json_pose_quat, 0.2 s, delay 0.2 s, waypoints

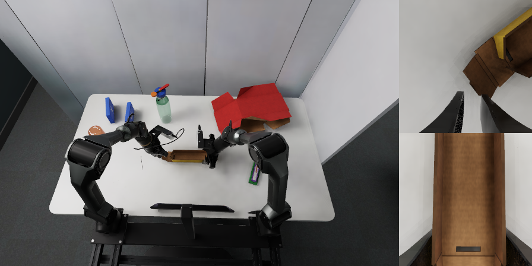R 290 -58 16, 1 45 -89, 100 0 1, 53. L 285 154 50, 1 -23 -97, -51 -84 19, 13. Camera -158 -40 978, 51 1 -86, 2 -100 0
{"right": {"position": [0.290, -0.058, 0.016], "rotation": [0.161, -0.685, -0.690, -0.167], "gripper": 0.053}, "left": {"position": [0.285, 0.154, 0.050], "rotation": [0.109, 0.959, -0.259, 0.036], "gripper": 0.013}}

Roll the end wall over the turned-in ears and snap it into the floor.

{"right": {"position": [0.290, -0.059, 0.016], "rotation": [0.161, -0.688, -0.688, -0.168], "gripper": 0.046}, "left": {"position": [0.287, 0.165, 0.047], "rotation": [0.106, 0.981, -0.159, 0.021], "gripper": 0.012}}
